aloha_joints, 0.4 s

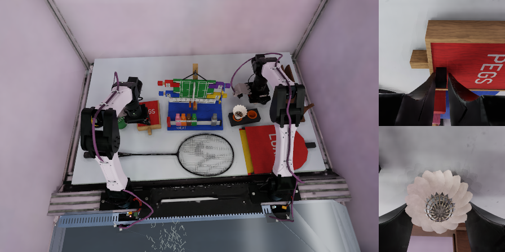R joints 1 138 116 -69 2 -96, 465 -334 19, 0 -3 -100, 99 11 0, 62. L joints -8 110 78 -60 0 -104, 339 226 51, -2 1 -100, 100 9 -2, 14. Camera -184 38 978, 47 -1 -88, -4 -100 -2
[-0.136, 1.917, 1.361, -1.052, -0.007, -1.811, 0.16, 0.022, 2.410, 2.024, -1.204, 0.035, -1.679, 0.72]

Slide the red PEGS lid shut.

[-0.136, 1.924, 1.361, -1.061, -0.007, -1.811, 0.46, 0.022, 2.410, 2.024, -1.204, 0.035, -1.679, 0.18]
